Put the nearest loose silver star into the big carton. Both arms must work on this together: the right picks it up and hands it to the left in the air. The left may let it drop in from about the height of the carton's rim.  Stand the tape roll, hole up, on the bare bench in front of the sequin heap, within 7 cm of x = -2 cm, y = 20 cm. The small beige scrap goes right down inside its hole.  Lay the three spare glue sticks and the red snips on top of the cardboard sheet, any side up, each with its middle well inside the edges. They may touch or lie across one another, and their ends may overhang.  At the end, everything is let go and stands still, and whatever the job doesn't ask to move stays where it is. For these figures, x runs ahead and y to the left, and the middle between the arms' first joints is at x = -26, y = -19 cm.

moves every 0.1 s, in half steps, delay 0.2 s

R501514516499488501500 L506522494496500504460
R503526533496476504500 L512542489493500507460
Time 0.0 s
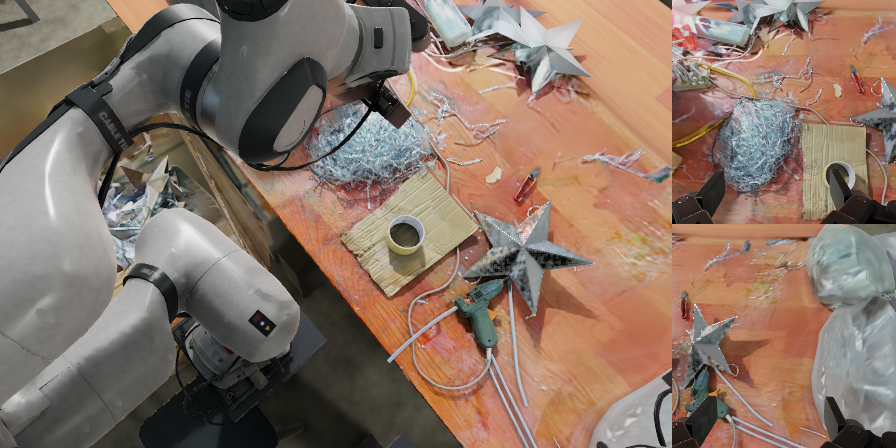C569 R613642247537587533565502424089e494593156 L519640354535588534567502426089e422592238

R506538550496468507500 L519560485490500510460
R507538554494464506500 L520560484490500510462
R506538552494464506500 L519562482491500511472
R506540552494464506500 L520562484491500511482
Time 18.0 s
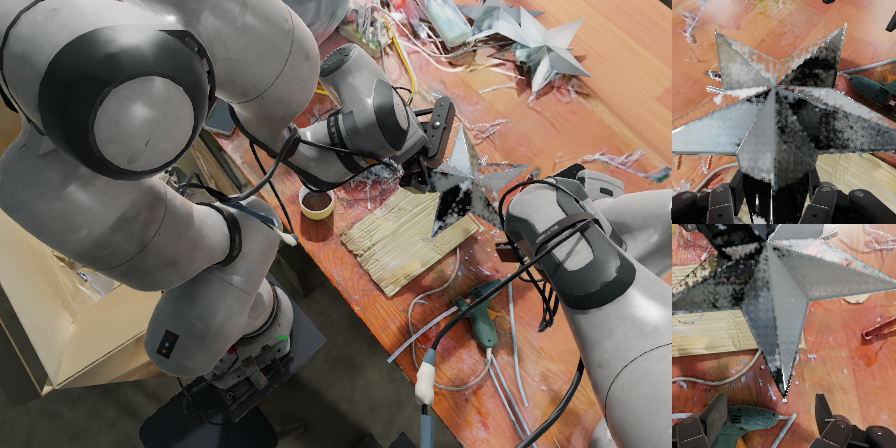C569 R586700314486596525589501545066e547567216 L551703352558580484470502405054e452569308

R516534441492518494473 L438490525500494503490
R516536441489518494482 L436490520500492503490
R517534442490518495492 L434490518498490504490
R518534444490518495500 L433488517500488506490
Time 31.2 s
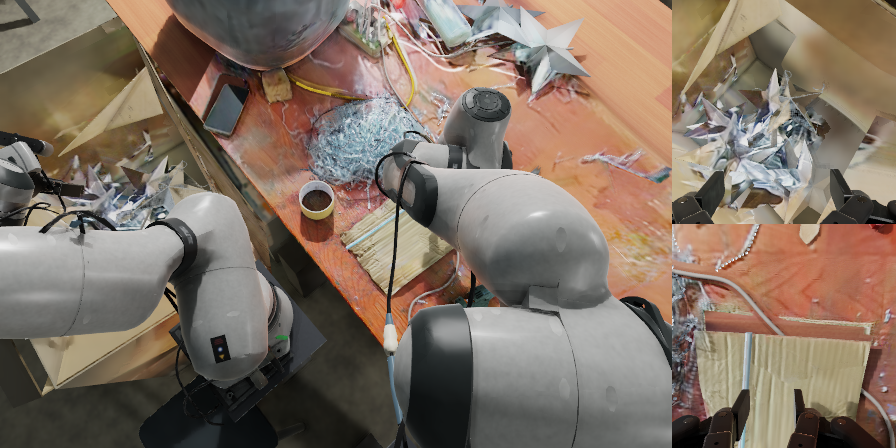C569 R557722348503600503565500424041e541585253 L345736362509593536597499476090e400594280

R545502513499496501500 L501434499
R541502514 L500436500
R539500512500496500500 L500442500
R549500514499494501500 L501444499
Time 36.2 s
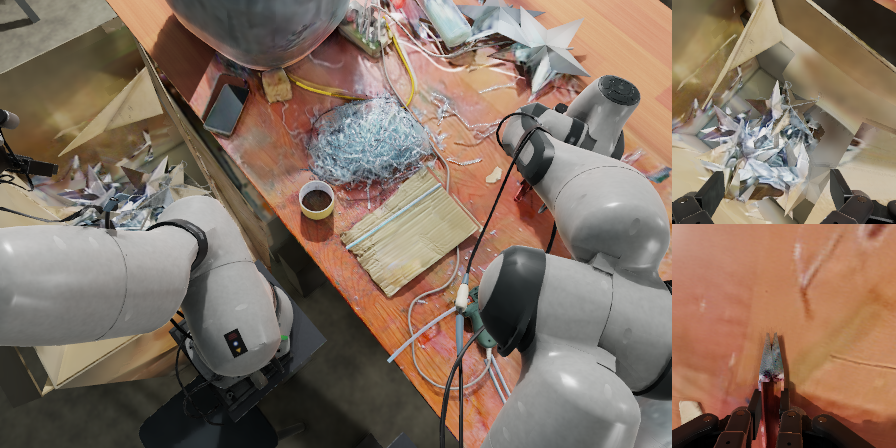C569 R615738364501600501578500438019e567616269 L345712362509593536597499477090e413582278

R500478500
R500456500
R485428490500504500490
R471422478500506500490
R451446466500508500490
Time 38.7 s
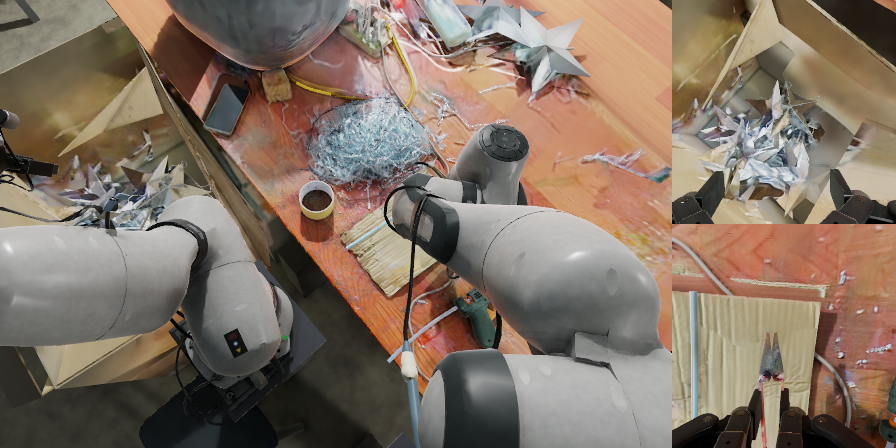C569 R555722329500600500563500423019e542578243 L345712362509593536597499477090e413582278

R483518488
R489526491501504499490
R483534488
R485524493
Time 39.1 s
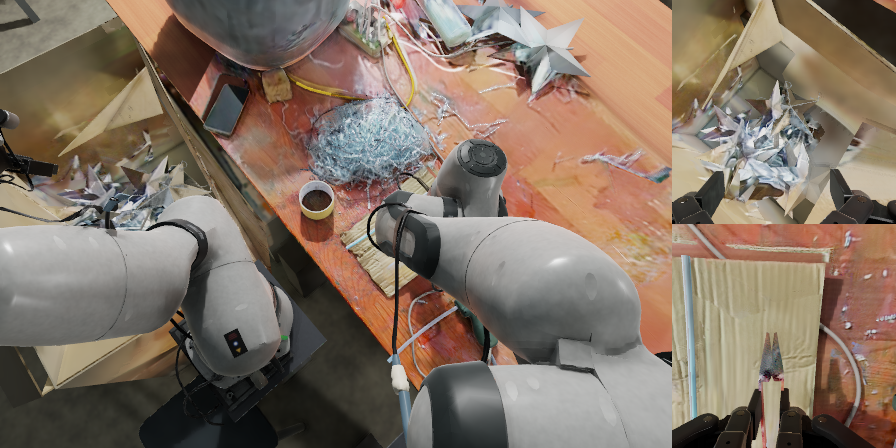C569 R550726325500600500561500421019e541577242 L345712362509593536597499477090e413582278

R496514498
R503514500
R501520501
R501518501
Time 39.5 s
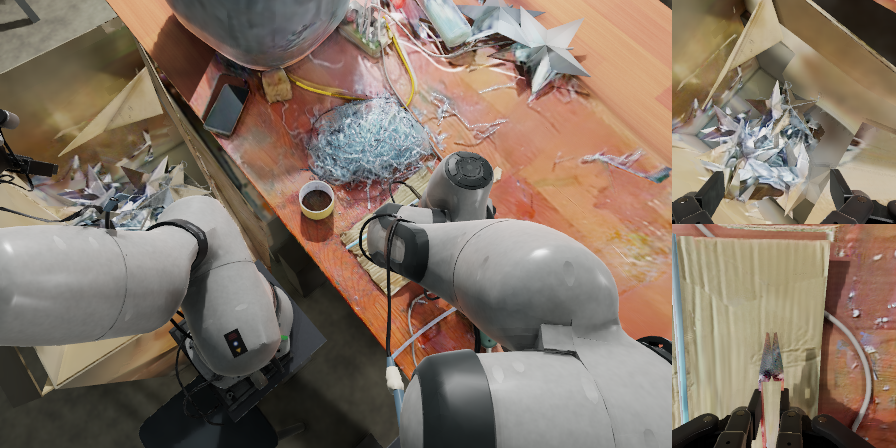C569 R548730324501600501561500420019e540579245 L345712362509593536597499477090e413582278

R499514501
R500514500
R501512501
R501508501
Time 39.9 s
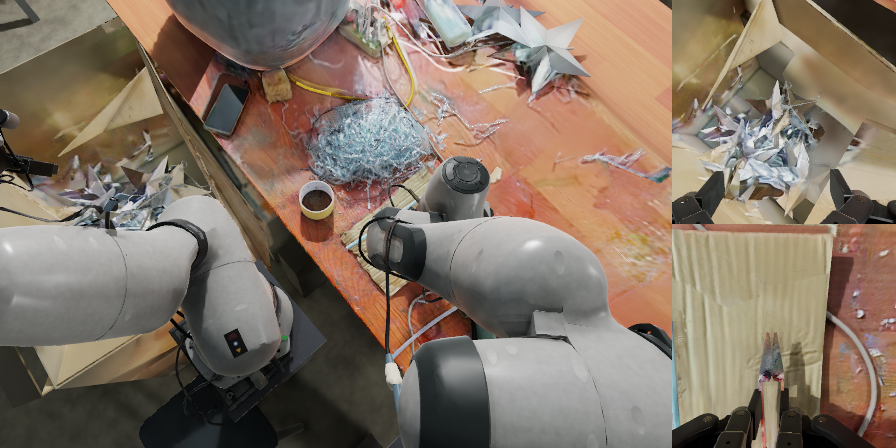C569 R548734324501600501561500420019e540580247 L345712362509593536597499477090e413582278

R500504503500502500514
R499502501500502500514
R499502501500502500514
R500500500500500500506
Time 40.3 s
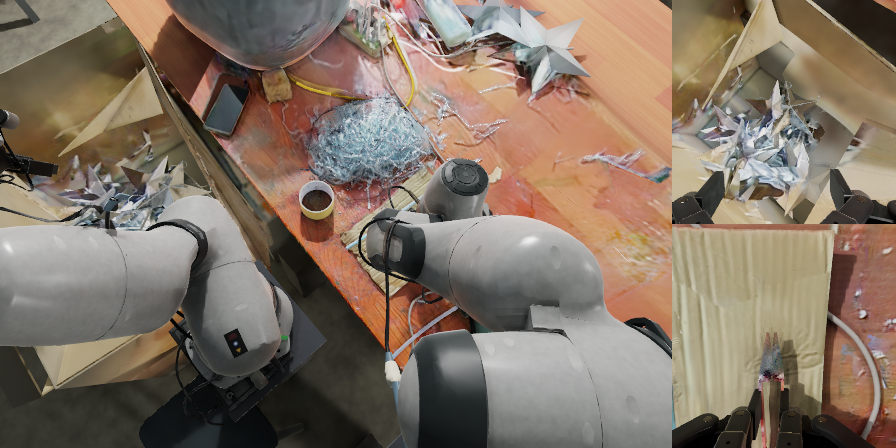C569 R548735324501600501560500420026e540581248 L345712362509593536597499477090e413582278

hold
hold
R500478500500498500500
R501456499500494503500
R511438476498482504500
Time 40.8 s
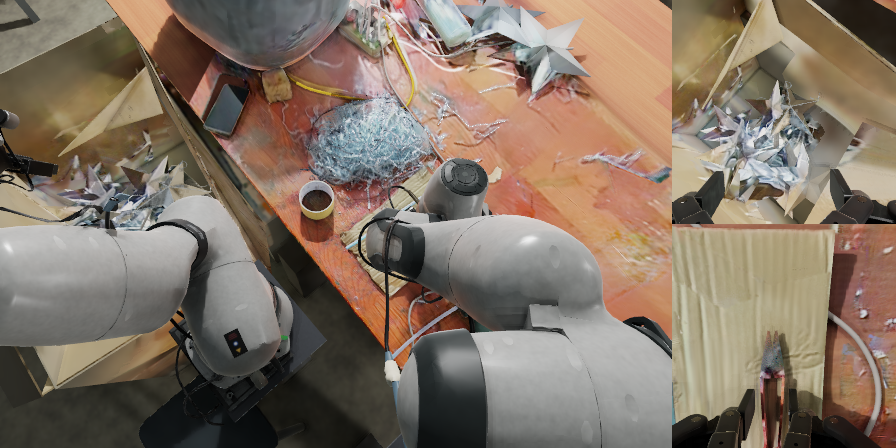C569 R548734324501600501560500420033e540580246 L345712362509593536597499477090e413582278

R521438455497472506500
R528462440498470504509
R528478440498472504509
R527496438497476503507
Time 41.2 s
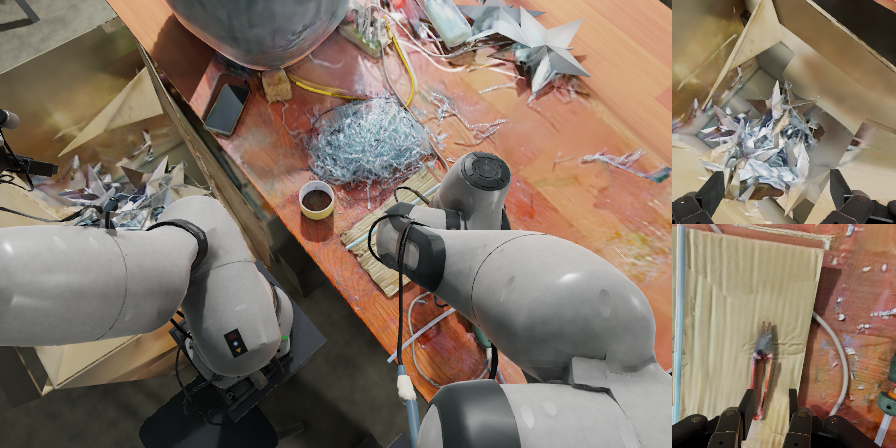C569 R552722317498600499574501432035e542574237 L345712362509593536597499477090e413582278

R528496440497478503500
R528498440497478503500
R530498439498480504500
R530500439498480504500
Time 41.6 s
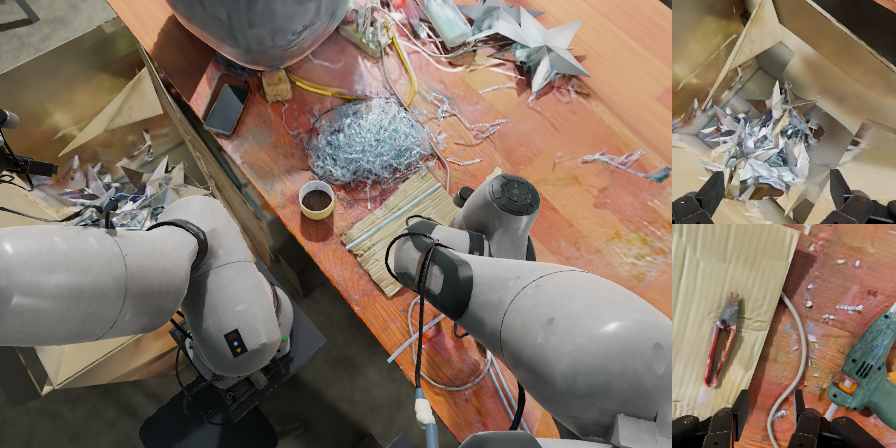C569 R557722305496600496584501446042e544570229 L345712362509593536597499477090e413582278

R530500439499480501500
R528500440499480501500
R531500440499478501500
R533498439497478503500
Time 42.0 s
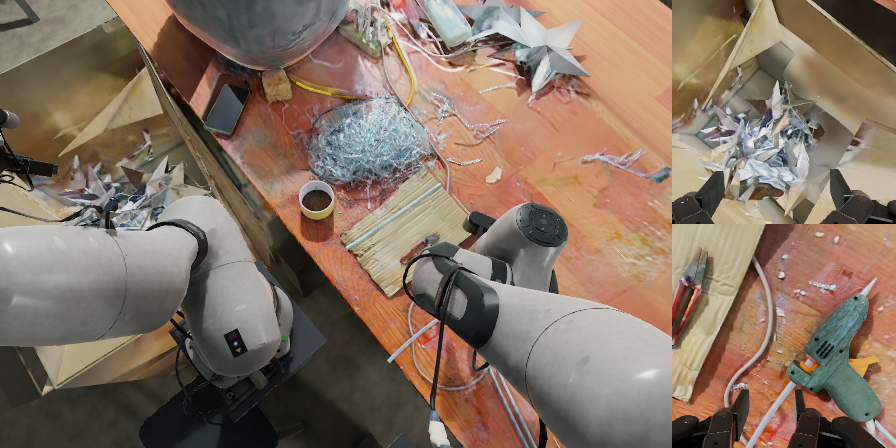C569 R563722292495600494591502459042e545568222 L345712362509593536597499477090e413582278

R533498439496480501500
R530498439497480500500
R530500439499480501500
R531500437499480501500
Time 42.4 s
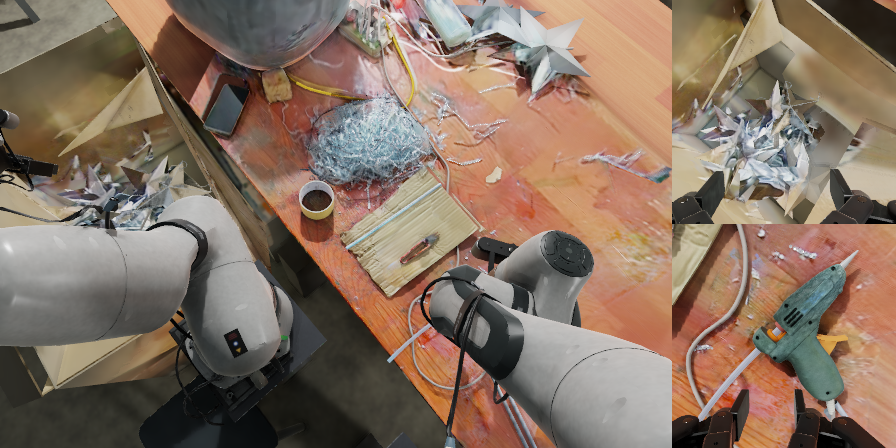C569 R570722280494599491597503474042e546567216 L345712362509593536597499477090e413582278

R533500439497480500500
R531500440497478500500
R530500439496478501500
R533500439496480501500
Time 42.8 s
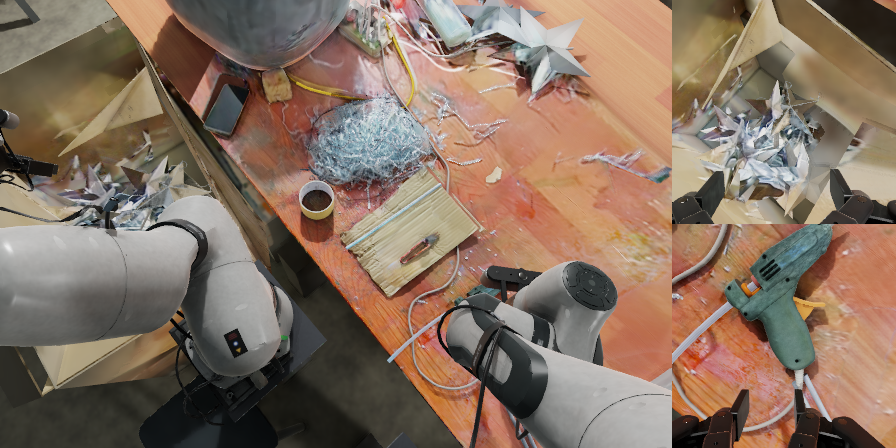C569 R576722267495599488599504490042e546566210 L345712362509593536597499477090e413582278

R534500440497480500500
R536500442497478500500
R538500442497478500500
R541504445497476500500
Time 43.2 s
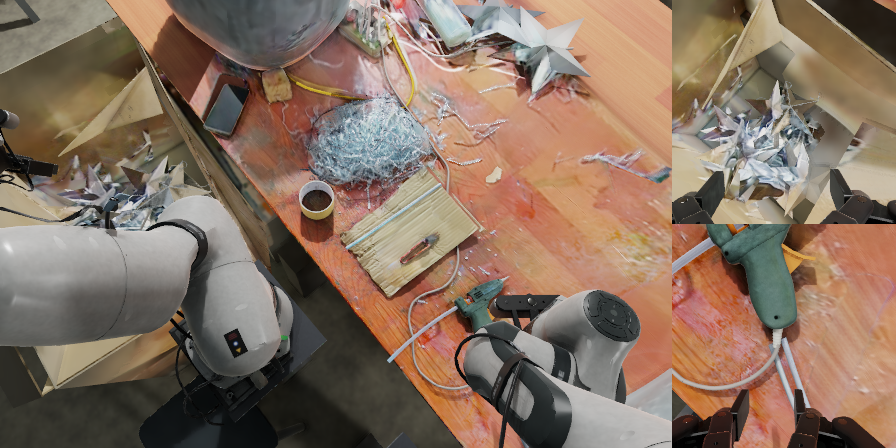C569 R583722255496599485600504505042e546565205 L345712362509593536597499477090e413582278

R538506447496474501500
R523506470497484500500
R512510472499488499500
R505516468499486499500
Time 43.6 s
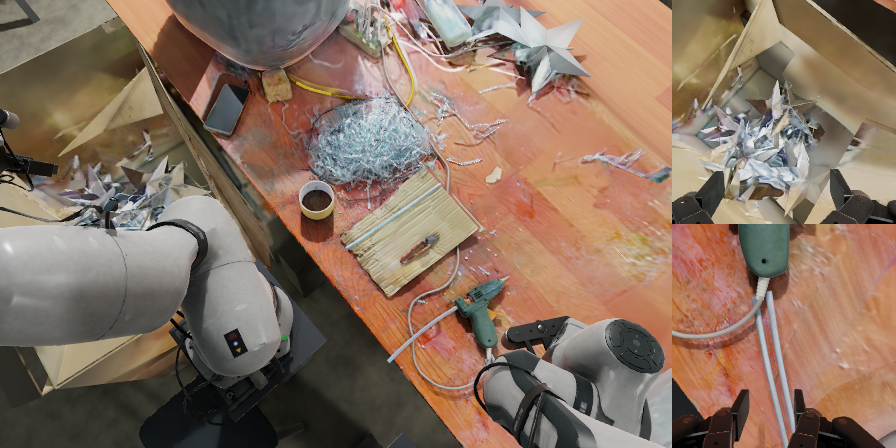C569 R591723245498598481598505520042e547565202 L345712362509593536597499477090e413582278

R507518461499488499500
R506512478500492500500
R503514489500494500500
R502518493500494500500
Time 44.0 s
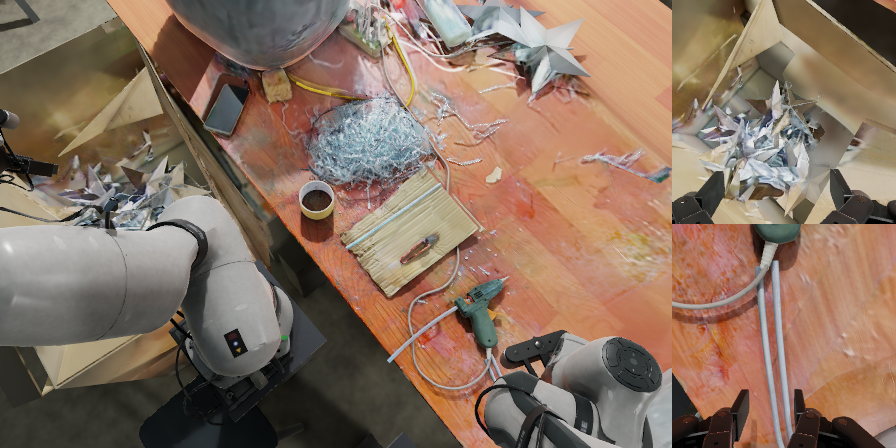C569 R592726239501598480596505528042e549565203 L345712362509593536597499477090e413582278

R500520492
R502516493499496499500
R502512493
R503514494500496500500
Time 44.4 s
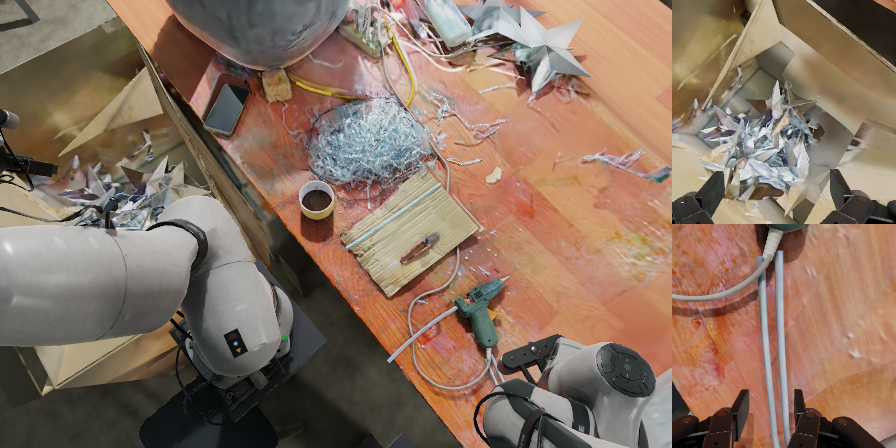C569 R592729238501598480595505532042e551566206 L345712362509593536597499477090e413582278

R503514494
R502510496
hold
hold
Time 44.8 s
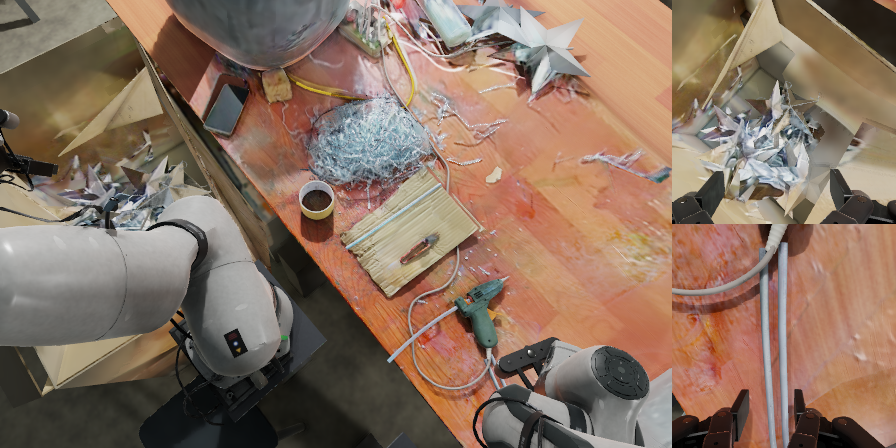C569 R592732237501598480594506533042e553566208 L345712362509593536597499477090e413582278

hold
hold
R500510500499496499500
R500516500
R501520501
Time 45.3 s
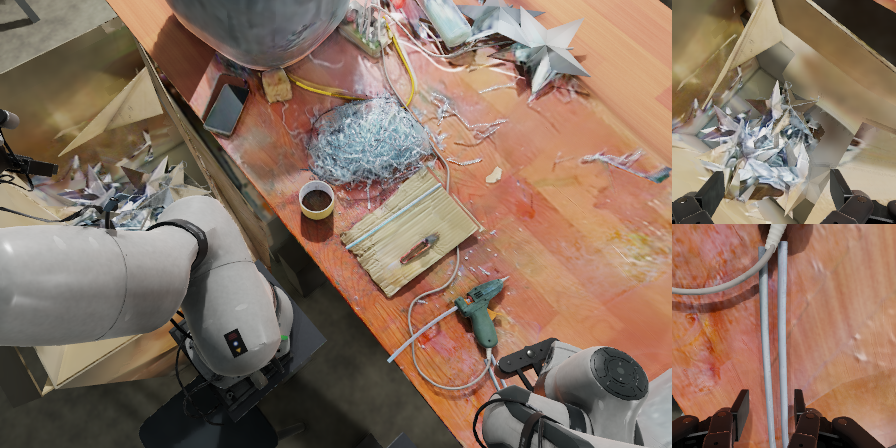C569 R592732237502598480594505535042e554567210 L345712362509593536597499477090e413582278

R503516503
R503514500
R500516500
R500512500
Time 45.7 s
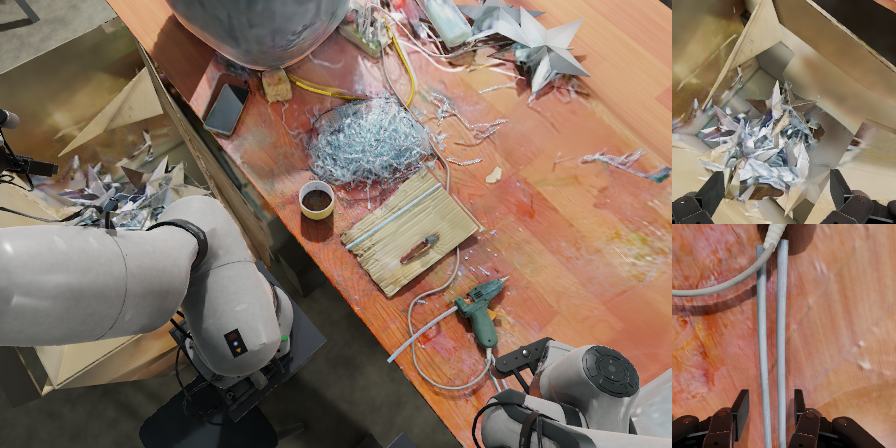C569 R592735237502598479594505535042e557568214 L345712362509593536597499477090e413582278

R500508500
R501504499
R501504499500500500460
R501504499500500500460
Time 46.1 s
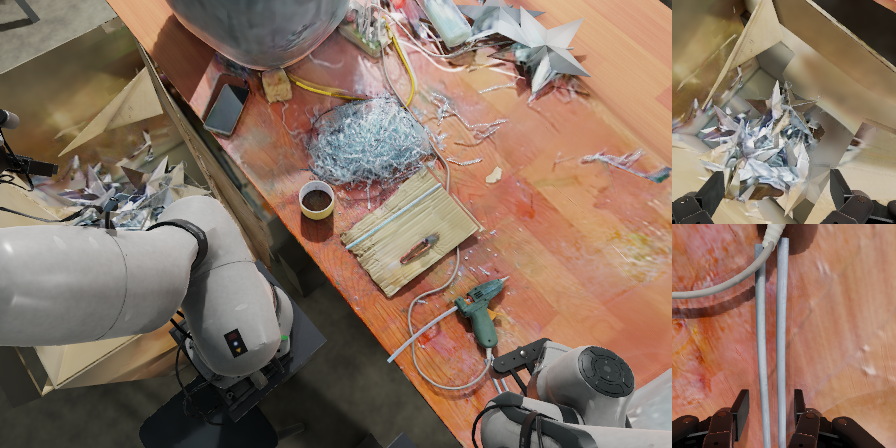C569 R592737237502598479594505535042e558569216 L345712362509593536597499477090e413582278

R500502500500498500461
R500502500500500500471
R500502500500500500480
R500502500500500500488
